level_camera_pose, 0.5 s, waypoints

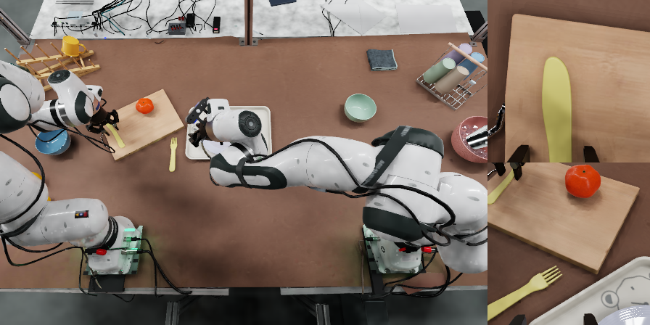R -189 841 446, -57 74 35, 52 0 85, 43. L -603 1010 544, -1 100 -1, 79 1 61, 40. Camera 1040, -1 93 36, 100 1 0
R453710362443574535552500585043 L349753386499600499579501561040

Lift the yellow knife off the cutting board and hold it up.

R453710362443574535552500586044 L349753386499600499579501561027
